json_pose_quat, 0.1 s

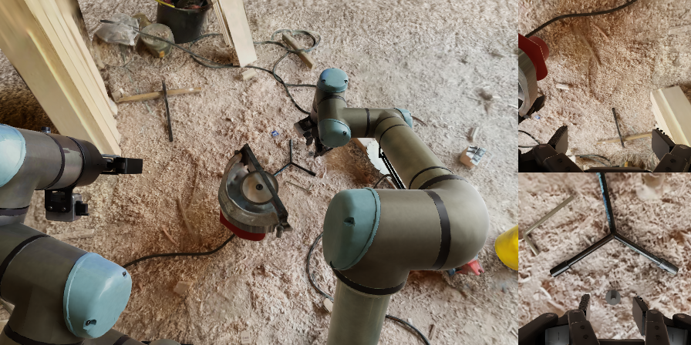R 671 -112 47, -2 2 -100, 86 51 -1, 48. L 371 337 419, 47 1 -88, 0 100 1, 88. Camera 77 37 976, 47 3 -88, 6 -100 0
{"right": {"position": [0.671, -0.112, 0.047], "rotation": [0.012, -0.495, -0.869, -0.003], "gripper": 0.048}, "left": {"position": [0.371, 0.337, 0.419], "rotation": [0.245, 0.003, 0.970, 0.004], "gripper": 0.088}}

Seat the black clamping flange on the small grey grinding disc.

{"right": {"position": [0.674, -0.146, 0.096], "rotation": [0.079, -0.497, -0.863, -0.043]}}
